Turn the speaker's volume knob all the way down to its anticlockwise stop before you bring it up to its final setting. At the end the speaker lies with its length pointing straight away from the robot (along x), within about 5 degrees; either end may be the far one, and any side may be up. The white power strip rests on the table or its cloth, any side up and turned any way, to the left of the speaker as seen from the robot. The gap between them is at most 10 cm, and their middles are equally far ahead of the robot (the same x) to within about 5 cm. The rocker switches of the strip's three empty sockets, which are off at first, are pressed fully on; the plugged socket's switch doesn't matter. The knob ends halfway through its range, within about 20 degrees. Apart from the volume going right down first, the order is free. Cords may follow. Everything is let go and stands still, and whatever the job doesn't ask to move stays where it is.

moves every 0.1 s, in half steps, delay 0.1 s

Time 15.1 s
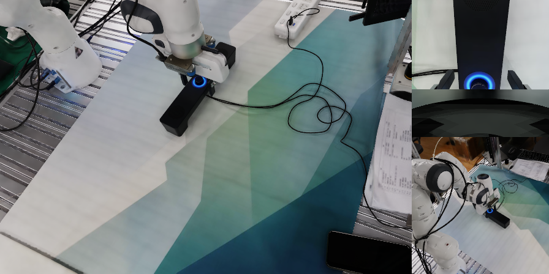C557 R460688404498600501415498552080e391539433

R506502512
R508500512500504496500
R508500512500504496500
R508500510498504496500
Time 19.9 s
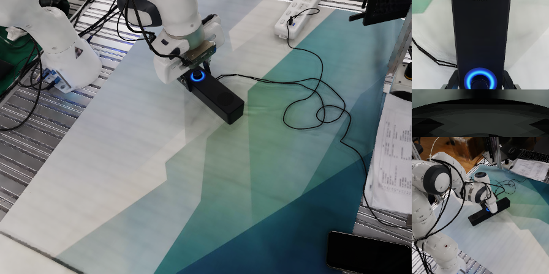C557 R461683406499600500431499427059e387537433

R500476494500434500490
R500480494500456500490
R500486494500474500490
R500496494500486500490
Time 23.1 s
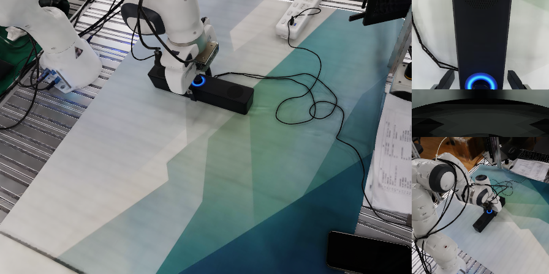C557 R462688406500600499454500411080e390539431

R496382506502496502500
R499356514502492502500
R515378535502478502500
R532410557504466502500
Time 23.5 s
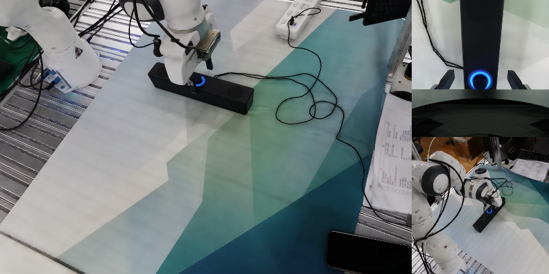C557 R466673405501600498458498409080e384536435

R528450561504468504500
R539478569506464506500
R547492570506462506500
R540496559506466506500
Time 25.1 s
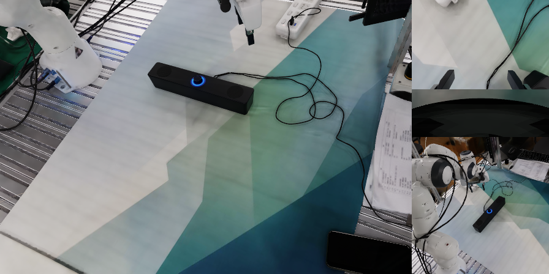C557 R499667435503600499529498404080e398542437

R554498554502462506500
R558498558500458506500
R548498548500464506500
R552498554500462508500
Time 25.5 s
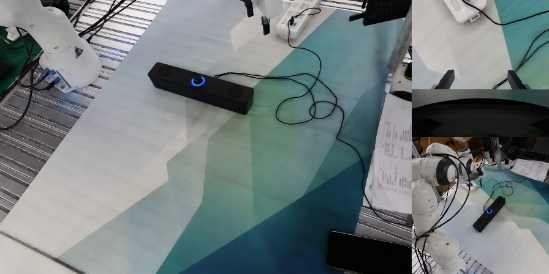C557 R508667442503600499546498411080e404545437

R558498558500458508500
R550498550500464506500
R556498556500462506500
R558500560500458506500
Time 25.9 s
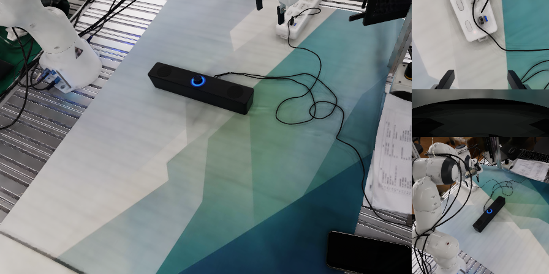C557 R516668448503600499561498421080e410550438

R550498552500464506500
R554502556500464506500
R558508560500462508500
R554510556500464508500
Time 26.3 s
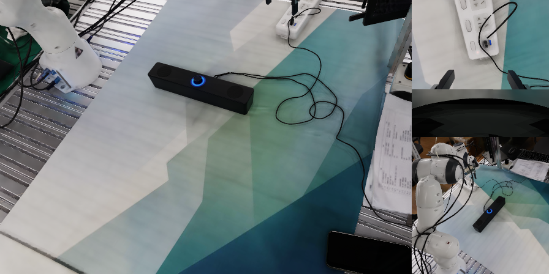C557 R525668455503600499574497433080e416556439

R550524558500470506500
R542536552500476506500
R532540547500482506500
R521532537500486506500
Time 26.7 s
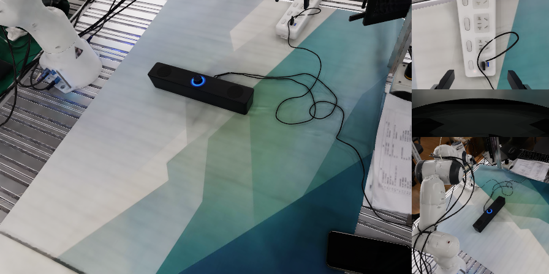C557 R532673462503600500582498442080e422563440

R513526532500490506500
R509520526500494506500
R505516524500496506500
R501514522500496506500
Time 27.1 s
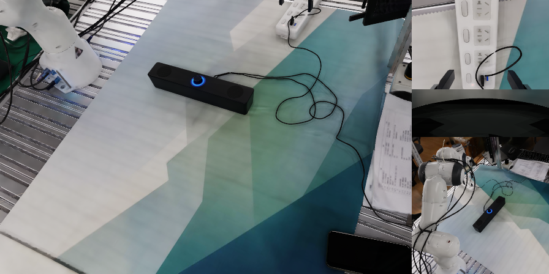C557 R535678465502600500583498444080e426568441

R499512520498496506500
R497510518498496504500
R497510518498496504500
R497510518
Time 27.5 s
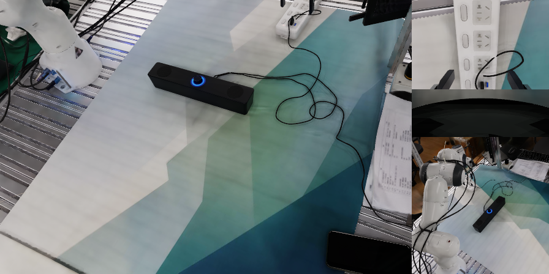C557 R536681466502600500583499445080e428570441

R497506518
R497502516
R497498514
R496496512
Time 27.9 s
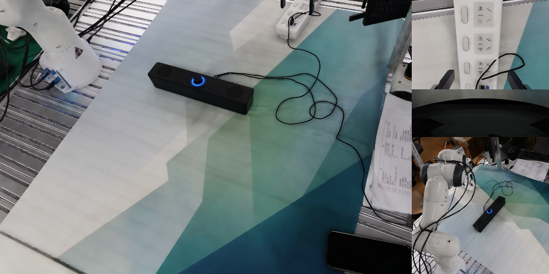C557 R536682467502600500584499445080e429571442

R494494510
R492494510
R492494510
R492494510
R492494510
R492494510
R492494510
R492494508
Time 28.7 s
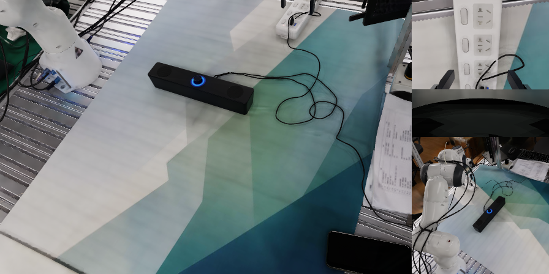C557 R536682468502600500584499446080e429572442

R492496506
R494496500
R496496498
R496498496
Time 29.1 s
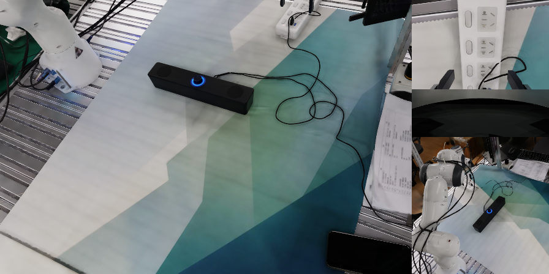C557 R536682469501600500584499446080e429572443

R496498496
R496498498
R496498498
R496498500
R496496500
R496496500
R496496500
R496496500
R496496500
R496496500
R511504520
R521512539
R524514541
R526530541
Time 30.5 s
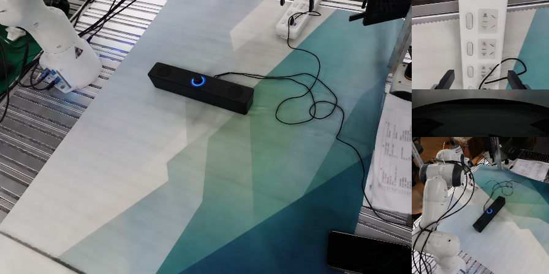C557 R537682471500600499585499447080e430573444

R525540531
R525544523
R523538515
R520534509
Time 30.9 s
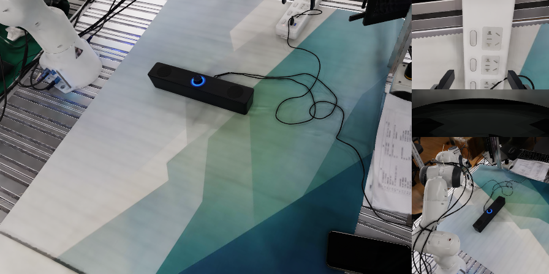C557 R538686476500600499585500448080e432577447

R516530505
R514528503
R512528504
R510530506
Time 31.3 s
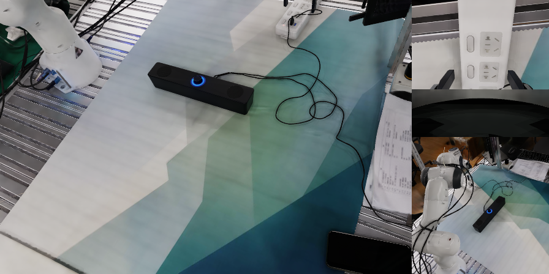C557 R539689476500600500585500447080e433580447

R510532506
R510528506
R510522504
R510516504
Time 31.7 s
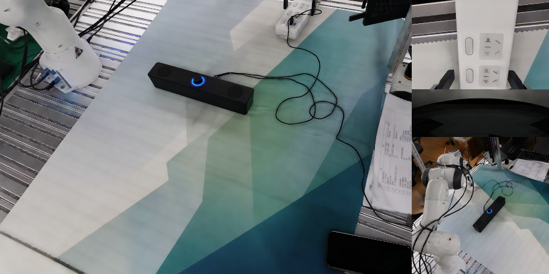C557 R539692476499600499585501447081e434582448

R510512502
R510510502
R510510502
R510510502
R510510502
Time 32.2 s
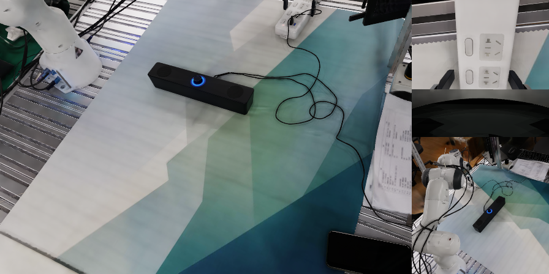C557 R539692477499600500585501447081e434582448

R510510502
R510508502
R508504502
R506502500
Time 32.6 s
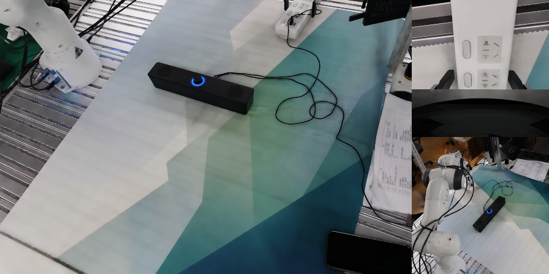C557 R540693477499600500584500446081e434583448

hold
hold
hold
hold
hold
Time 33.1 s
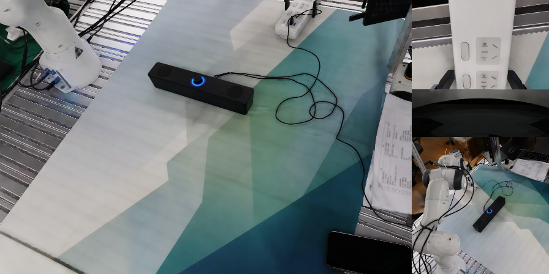C557 R541693477500600500584500446081e434584448

hold
hold
R498498500500500500460
R498498500500500500460
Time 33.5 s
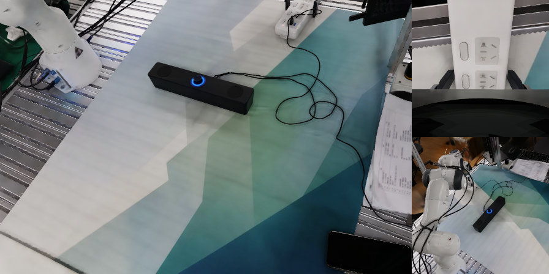C557 R541693477500600500584500446070e434584448

R498500500500500500460
R498500500500500500460
R498500500500500500460
R498474500
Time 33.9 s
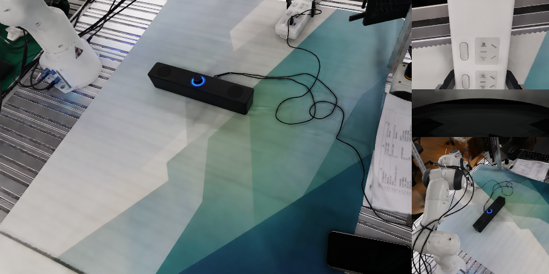C557 R541693477500600500584500446070e434583448

R498450500
R474432491
R449416480500498502490
R419426469
R394442462500496504490
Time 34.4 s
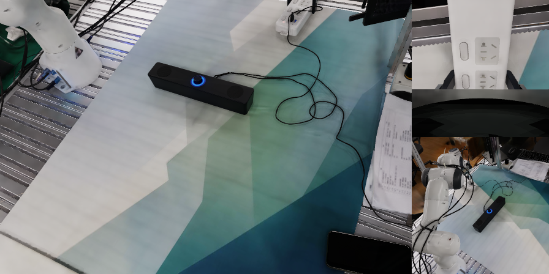C557 R540688475501600499584498446070e432579447

R380460458502494502490
R372472459502494502490
R368476457502492502490
R368474459502490502490
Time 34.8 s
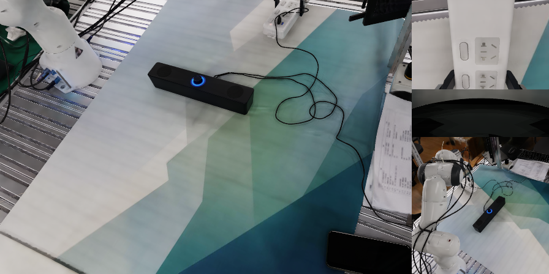C557 R527687470501600499584499446070e426568443

R370470459502490502490
R372468459502490500490
R374468459502490500490
R376468459502490500490
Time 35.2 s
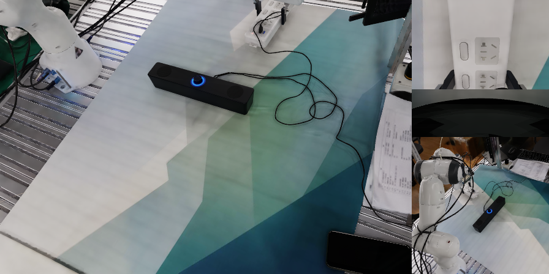C557 R513687464500600499586499449070e419558440

R376468461502490500490
R378468461502490500490
R379472463502490500490
R385476464502492500490
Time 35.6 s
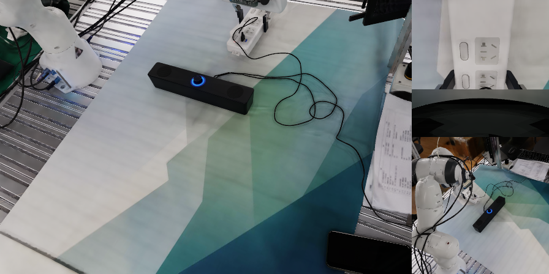C557 R499687458500600499587500451070e411551438

R395478468502492498490
R419476477502494498490
R441488486504494498490
R460496492504494498490
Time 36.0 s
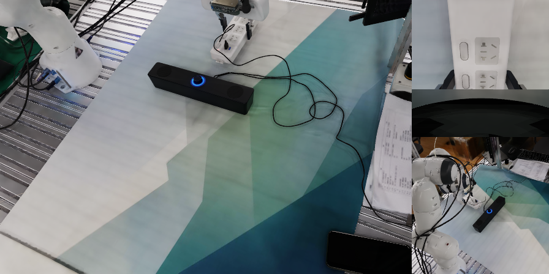C557 R488688454499600498588500453070e406547437

R470504495
R478504497
R484504497
R490506494
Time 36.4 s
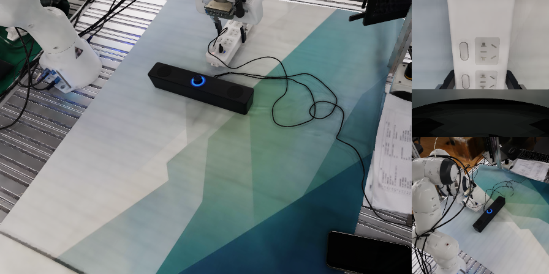C557 R485690454500600499588500453070e406547437

R494508494
R496512492
R496512494
R498510494
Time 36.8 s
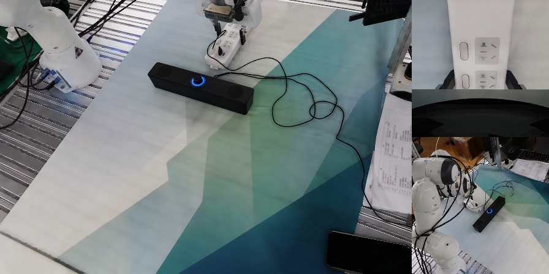C557 R484693454500600500588500453070e407547437

R498504496
R498500496
R498500496
R498500496
R498500496
R498500496
R496500498
R496500498
R496500498
R496500498
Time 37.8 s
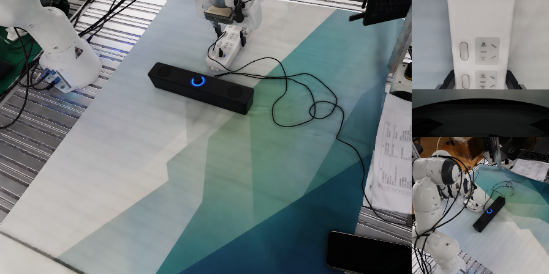C557 R485693454500600500589500454070e407548437

R496500498
R496500498
R496500500
R496500500
R494500500
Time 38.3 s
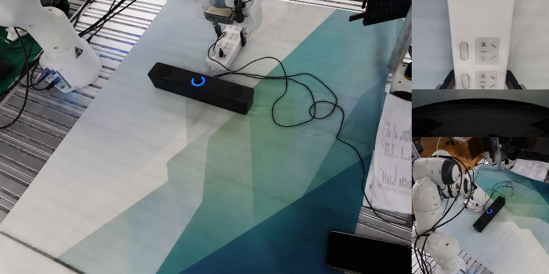C557 R485693453501600500589500455070e407548437

R494500500
R494498500500500502514
R494498500500500502512
R494494500500500502510
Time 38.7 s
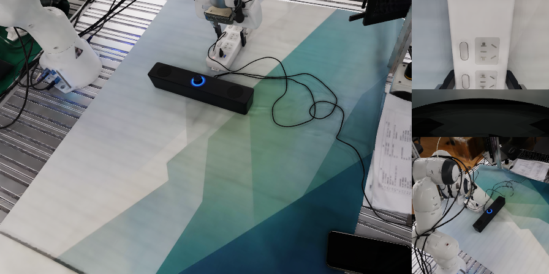C557 R485694453501600500589500455080e407548437

R496492500
R496468500498502502500
R496442500496502502500
R496422502494502504500
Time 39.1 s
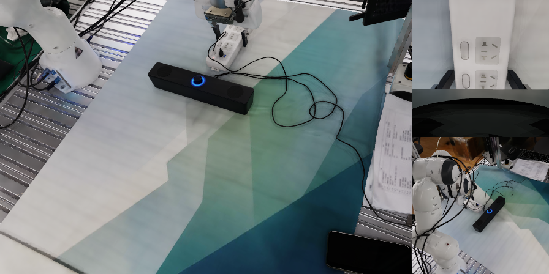C557 R485692453501600500590499456080e406547437

R492408506492504506500
R491420516490504508481
R489438522490504508481
R489460530490506510475
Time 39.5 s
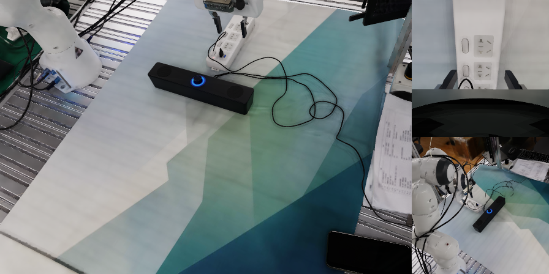C557 R485683454500600495590498457063e401543439

R491474532490508510484
R495482534490508510477
R497484532488508508484
R501486532488508508477
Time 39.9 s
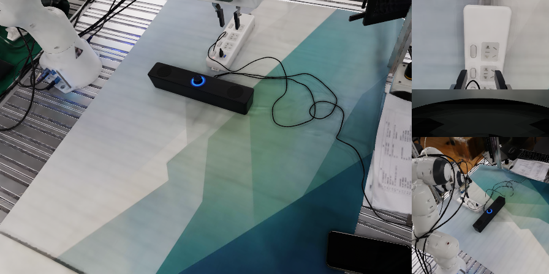C557 R484681458497600492591499458032e400543442

R501490534488508508484
R503498534488508508482
R505504532490508508489
R505508528490508506500
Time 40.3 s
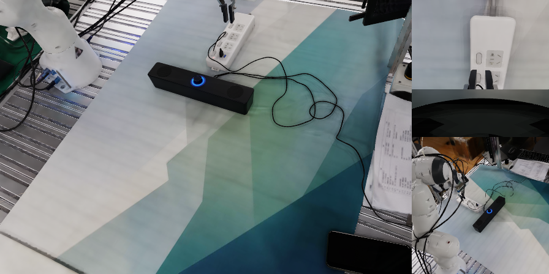C557 R484680463495599487591499458003e401543444

R507514518492508506496
R506516510494508504500
R504518504494508504500
R504518502496508504500
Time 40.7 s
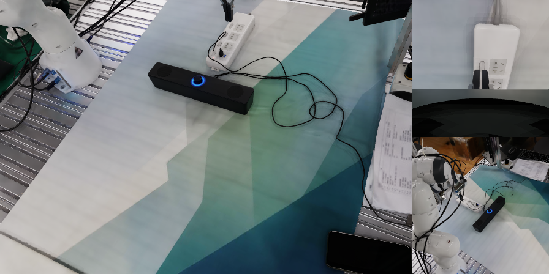C557 R484682465494599486591499458000e403544444

R506514502496508504500
R508508504496508502500
R508502504496508502500
R508500504496508502500
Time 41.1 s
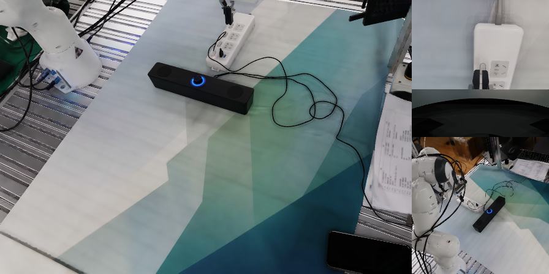C557 R484684465493599486591500458000e404545444

R506498504496508502500
R506498502496508502500
R504498502496508502500
R504498502496508502500
R504498502496508502500
R504498502496508502500
R504496502496508502500
R504498502496506502500
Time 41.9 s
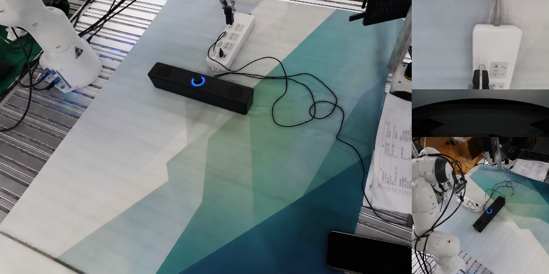C557 R485684465493599485590500456000e405546444

R502498502
hold
hold
hold
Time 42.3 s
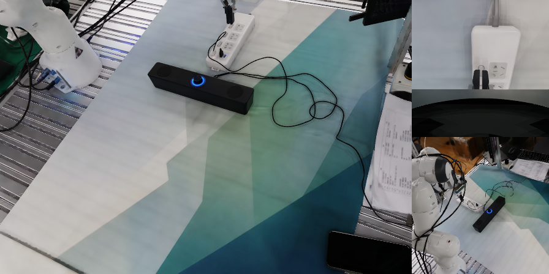C557 R485684465493599485590500455000e405546445

R502506502
R504512504
R504514504
R502518504
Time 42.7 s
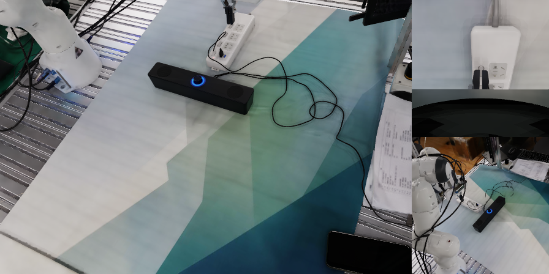C557 R485685466492598484589500455000e406547445

R502518502
R502514502
R502514500
R500518500
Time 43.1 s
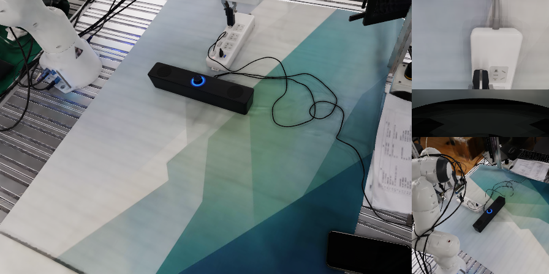C557 R485687466492598484589500455000e407547445

R500518500
R500518500
R500518500
R500518500
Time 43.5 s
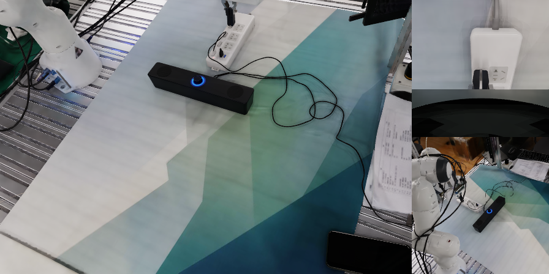C557 R486686466492598483589499455000e407547445

R500518500
R500518500
R500518500
R500518500
R500496500
R500474500
R491470486
R483468473
R472472459
R464478451
R458482448
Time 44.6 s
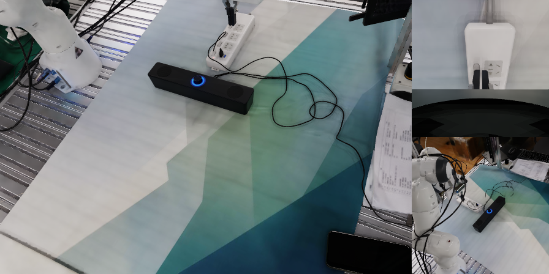C557 R486684462492598482589499454000e405546444

R456484452
R463486465506498500500
R471494481506498498500
R480502495506498498500
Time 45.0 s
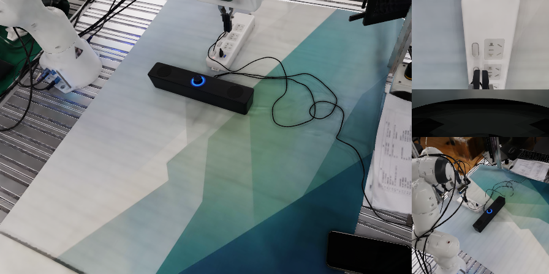C557 R482684455491598482588500453000e403545443

R484510503506496498500
R490514504506496498500
R492516506506496496500
R494520504506496496500
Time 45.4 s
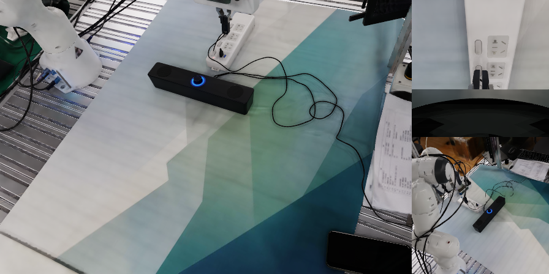C557 R481685456491598482588500453000e403545442

R496522504506498498500
R496524502
R496520502
R496518502
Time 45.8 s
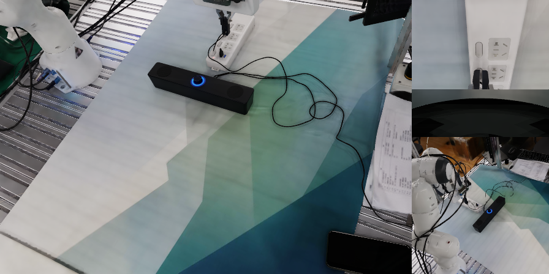C557 R481687456491598483589500454000e404545442

R496518502
R496518502
R496518502
R496518502
R496518502
R496518502
R496518502
R496496502
R496474502
R490472488
R483468475
R473472463
R462478455
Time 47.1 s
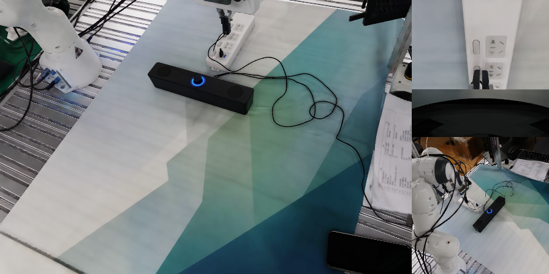C557 R481685454492598483589499453000e402544442

R458482454
R458486456
R467486469506496498500
R473494483506496496500
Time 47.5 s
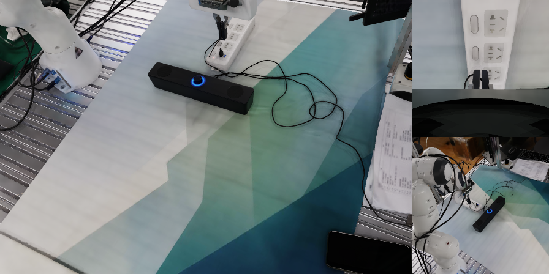C557 R478684447490598482588500453000e400543441

R480504495506496496500
R484510503506498496500
R488512504504498498500
R494514504
